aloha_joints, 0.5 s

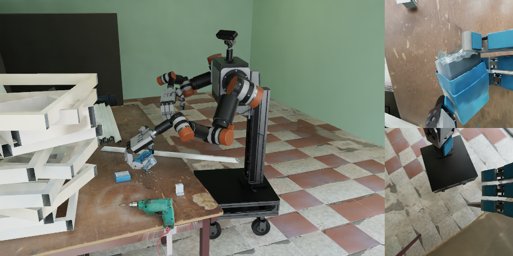R joints 162 -98 29 56 -98 51 -18, 412 -46 137, -35 -36 -87, -68 -54 50, 79, tips -101 -51 144, -124 -147 145, -98 -166 142, -69 -180 139. L joints -116 -59 -128 77 -44 -73 -146, 630 626 105, -43 -16 -89, 73 52 -45, 43, tips -101 56 141, -116 142 143, -81 145 139, -29 113 99. Torso joints 514. Base. Head 35 36. Camera 566 2254 856, -10 -93 -34, -99 11 0
[-2.033, -1.027, -2.240, 1.345, -0.772, -1.267, -2.545, 0.29, -0.101, 0.056, 0.141, -0.116, 0.142, 0.143, -0.081, 0.145, 0.139, -0.029, 0.113, 0.099, 2.833, -1.703, 0.505, 0.982, -1.706, 0.892, -0.306, 0.56, -0.101, -0.051, 0.144, -0.124, -0.147, 0.145, -0.098, -0.166, 0.142, -0.069, -0.180, 0.139, 0.514, 0.000, 0.000, 0.000, 0.611, 0.627]

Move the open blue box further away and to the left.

[-2.126, -1.032, -2.122, 1.351, -0.559, -1.249, -2.494, 0.25, -0.101, 0.055, 0.141, -0.116, 0.142, 0.143, -0.081, 0.145, 0.139, -0.029, 0.113, 0.099, 2.833, -1.703, 0.505, 0.982, -1.706, 0.892, -0.306, 0.57, -0.101, -0.052, 0.144, -0.123, -0.146, 0.145, -0.097, -0.165, 0.142, -0.068, -0.179, 0.139, 0.514, 0.000, 0.000, 0.001, 0.610, 0.628]
